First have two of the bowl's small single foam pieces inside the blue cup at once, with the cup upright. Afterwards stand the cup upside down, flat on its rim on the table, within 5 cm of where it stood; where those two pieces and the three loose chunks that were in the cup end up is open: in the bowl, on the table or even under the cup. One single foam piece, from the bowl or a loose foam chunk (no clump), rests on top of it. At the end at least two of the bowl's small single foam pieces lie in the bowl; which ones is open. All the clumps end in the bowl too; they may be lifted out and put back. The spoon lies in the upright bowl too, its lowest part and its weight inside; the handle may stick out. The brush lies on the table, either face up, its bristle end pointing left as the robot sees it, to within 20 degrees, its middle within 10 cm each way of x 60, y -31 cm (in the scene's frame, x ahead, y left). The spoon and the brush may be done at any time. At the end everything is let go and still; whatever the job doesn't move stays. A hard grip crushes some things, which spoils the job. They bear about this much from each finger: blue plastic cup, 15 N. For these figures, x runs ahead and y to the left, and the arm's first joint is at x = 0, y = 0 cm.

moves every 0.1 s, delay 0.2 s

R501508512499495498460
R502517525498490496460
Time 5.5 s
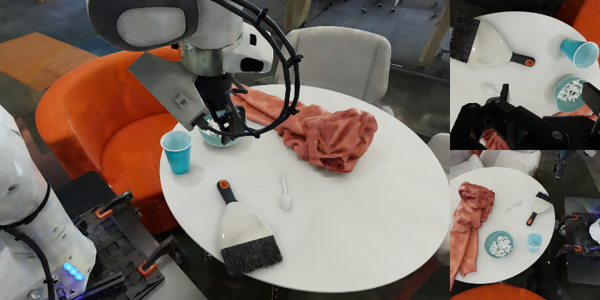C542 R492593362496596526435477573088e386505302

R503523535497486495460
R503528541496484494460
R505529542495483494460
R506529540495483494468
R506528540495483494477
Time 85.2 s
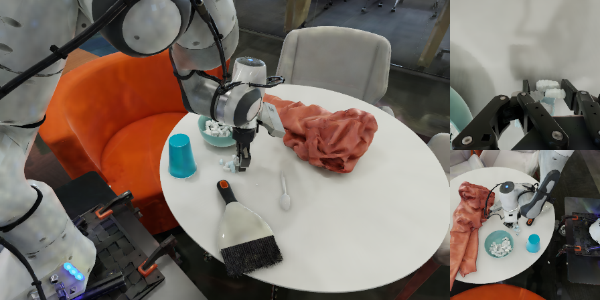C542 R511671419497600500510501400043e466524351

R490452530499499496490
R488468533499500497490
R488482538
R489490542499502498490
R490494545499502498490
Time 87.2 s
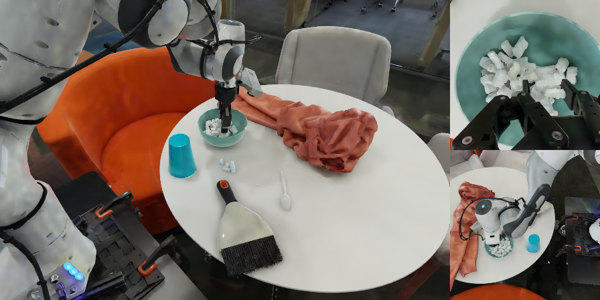C542 R498663454495600499512499401043e463529366

R511511507501501495490
R511509507501502495490
R512506507502502495490
R512504507502501494490
R511502507501501494514
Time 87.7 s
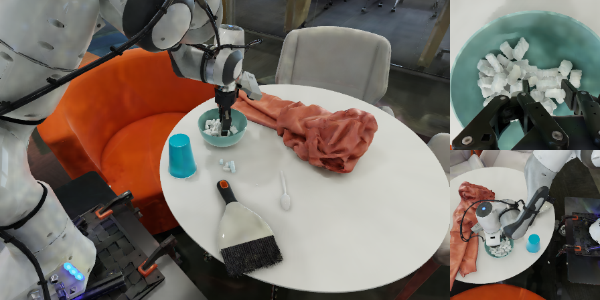C542 R498667454495600498512499401043e464531367

R510502507501501494511
R510501507501501494511
R508501506501501496505
R505500504
R504500501
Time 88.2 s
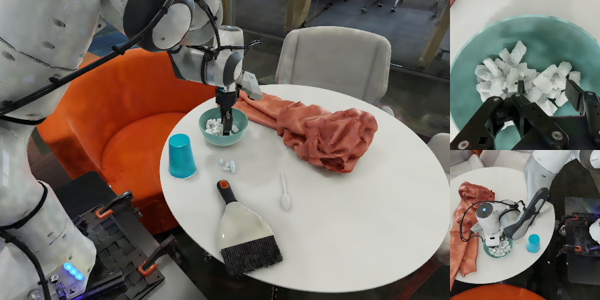C542 R499667455498600499511500401054e464531368

R503500500
hold
hold
hold
hold
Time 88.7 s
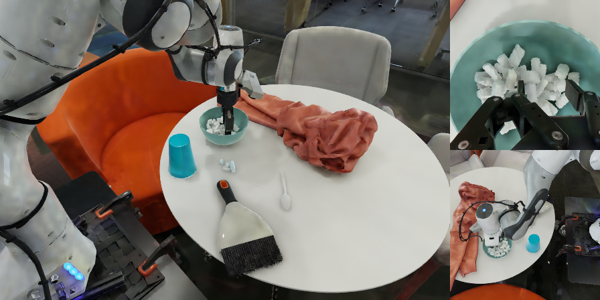C542 R501667455500600500510500401054e464531368

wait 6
R499476500
R499453500
R497435489501501500472
R494425475501502500472
R489443456501502501475
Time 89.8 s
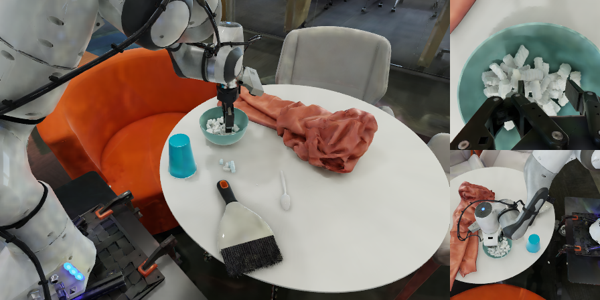C542 R502661458500600502509502400051e462528366

R484466440501503501485
R480487432502503501494
R481497444502502501500
R481501446503503501500
R482501447505504501500
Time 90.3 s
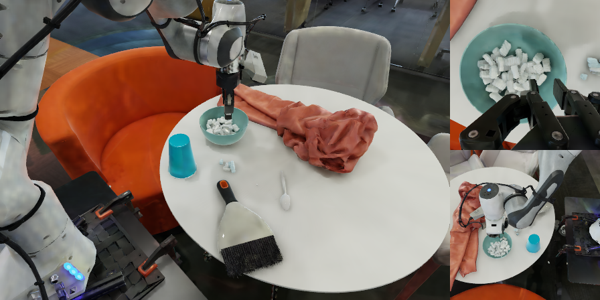C542 R501647447501600506505506400025e455517357

R482500446505504500500
R485499452504503500500
R487504459503502499500
R488507467503502499500
R488510473502502499500
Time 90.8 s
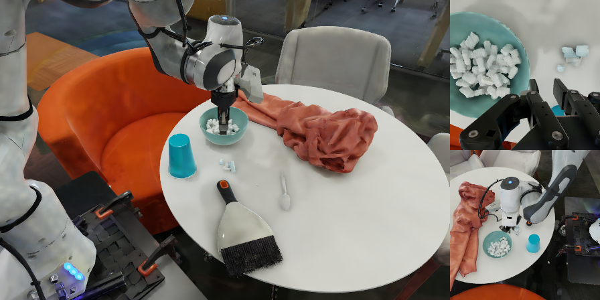C542 R497650432499599512500512401025e451511349

R490510477502502499500
R493509479
R495507481501502499500
R496506483
R497506484501501499500
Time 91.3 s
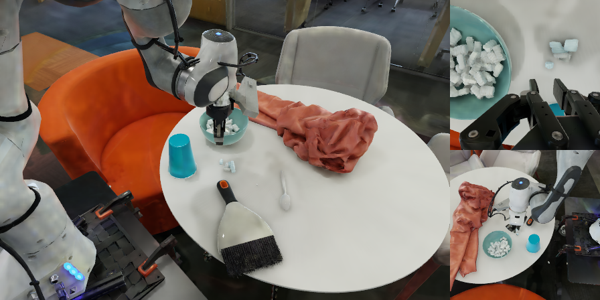C542 R495655426500599516497516401025e451510347

R497506485
R497507485501501500500
R497506487
R497504489
R498502491
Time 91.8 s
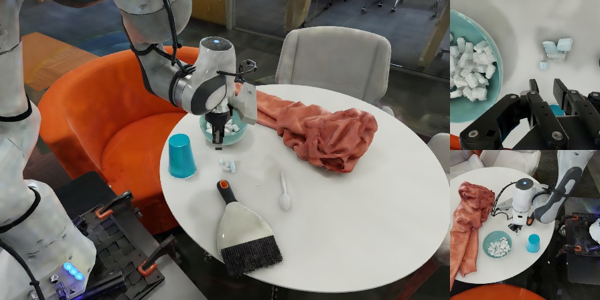C542 R494657424500599517496517402025e451510347

R498501492
R498501492
R498501492
R498500492
R499499494
R500498496
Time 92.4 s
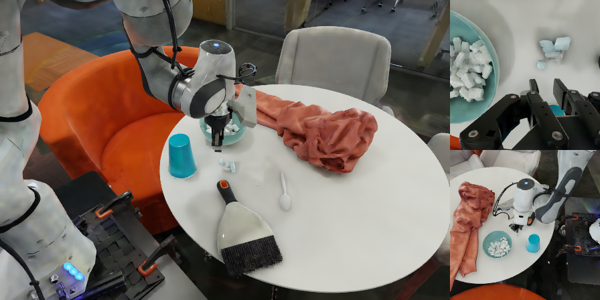C542 R494658423500598517495517402025e452511347

R500497498
R500497499
R499497499
R499497500
R499498500
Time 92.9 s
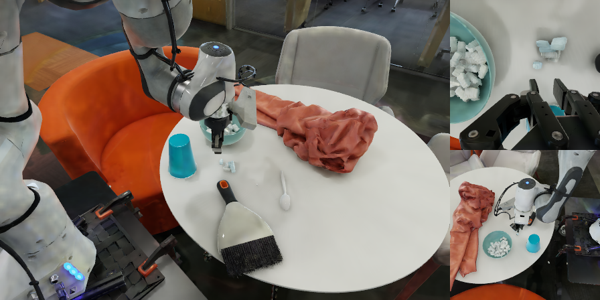C542 R494658422500598517496517402025e451510346

hold
hold
R498500502
R498500502
R499500501
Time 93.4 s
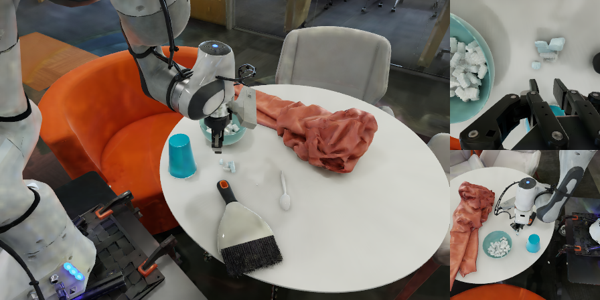C542 R494658421501599517495517402025e451510346

hold
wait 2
R502514502
R503524504
R504532506
R505535509501501500500
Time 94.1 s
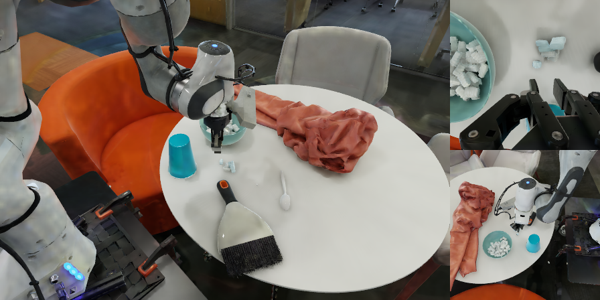C542 R494658421501599517496517402025e451510347

R507533511
R508526510
R508522510
R508520509
R507519509
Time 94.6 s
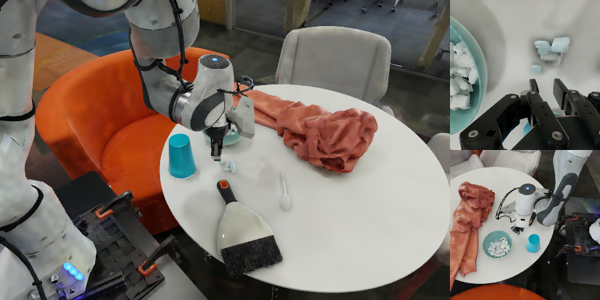C542 R493666422500599517496517402025e455514351

R506519509
R505519508
R505520508
R506519507
R506516506
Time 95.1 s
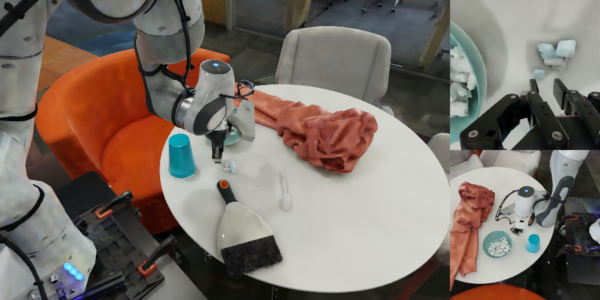C542 R494670423500599517496517402025e458517353

R506513506
R506511505
R505510505
R505510505
R504509504
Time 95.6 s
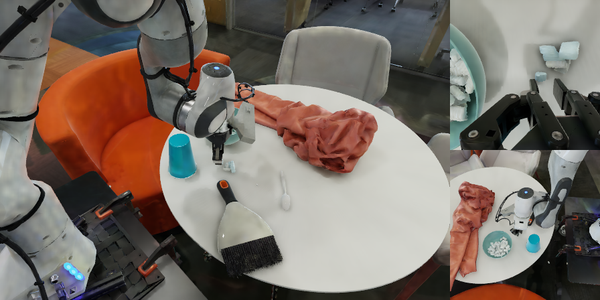C542 R494672423500599517496517402025e459519354

R502507503
R501504502
hold
hold
R500498500
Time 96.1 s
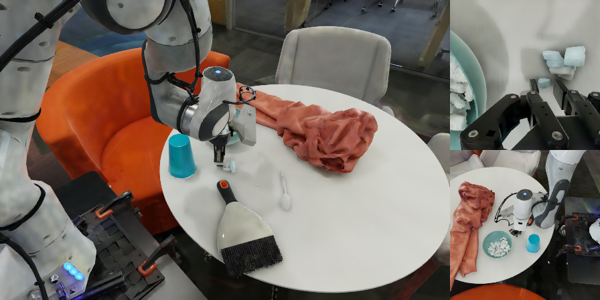C542 R495675425501598517495517402025e461521355

R500498499
R500498499
R500498498
R500498498
R500498498
R500498498
R500498499
R500498498
R500498498
R500498498
R499499498
R498499498
R498500498
R498500498
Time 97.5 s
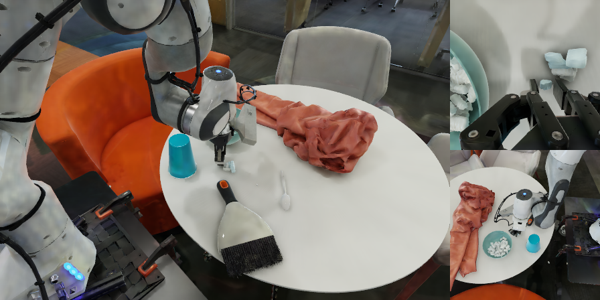C542 R496674425501598518495518402025e461521355

R498500498499500500475
R498500498499501500475
R499500499500501500478
R499500500500500500488
R498502500500500501492
R499502501500500501492
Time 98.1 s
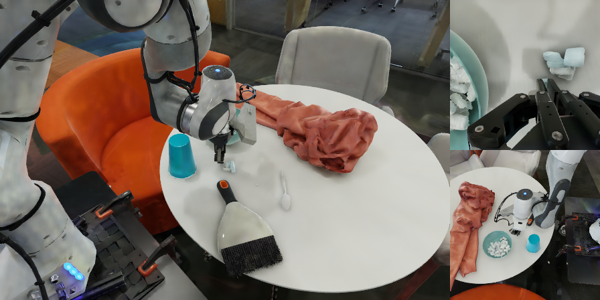C542 R495674424501598517495517402009e460520355

R500502501500500500492
R501502502
R501502502
R501502502
R501502502
R501502502
R501501502
R501501502
R501501502
R501501502
R501501502
R501501502
R501501502
R500477500
R499454499
R494435498500507501492
R489423492499513500492
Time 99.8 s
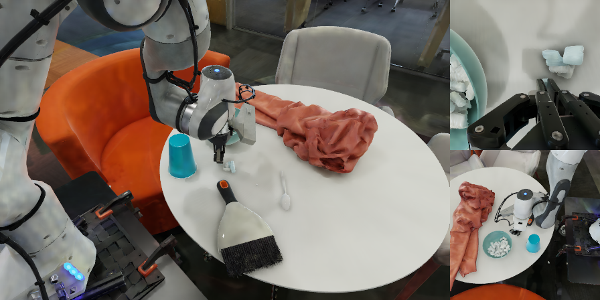C542 R495671425501598518494518402009e457517354

R482422485498519499492
R475425481497523499492
R468435477496525498492
R464443475496527498492
R459460473496526498492
